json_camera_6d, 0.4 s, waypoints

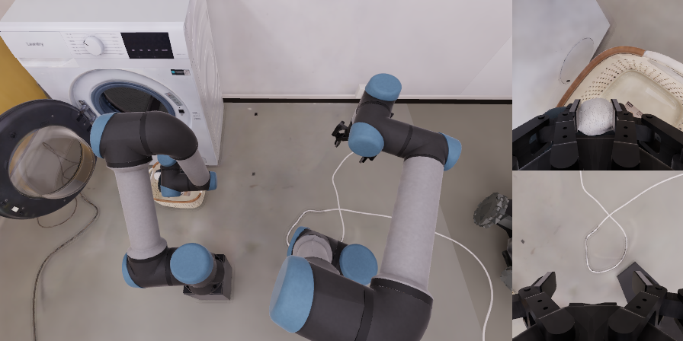R 305 -60 890, 2 47 88, 74 58 -33, 85. L -347 -21 1345, -1 12 99, 50 86 -10, 33. Camera 1373, -1 -48 -87
{"right": {"position": [0.305, -0.060, 0.890], "rotation": [0.667, -0.665, 0.337, 0.745, 0.581, -0.329], "gripper": 0.085}, "left": {"position": [-0.347, -0.021, 1.345], "rotation": [0.866, -0.495, 0.064, 0.499, 0.861, -0.098], "gripper": 0.033}}

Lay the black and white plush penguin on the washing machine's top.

{"right": {"position": [0.305, -0.060, 0.890], "rotation": [0.667, -0.664, 0.337, 0.745, 0.581, -0.329], "gripper": 0.085}, "left": {"position": [-0.408, -0.123, 1.226], "rotation": [0.722, -0.692, 0.002, 0.691, 0.721, -0.059], "gripper": 0.000}}
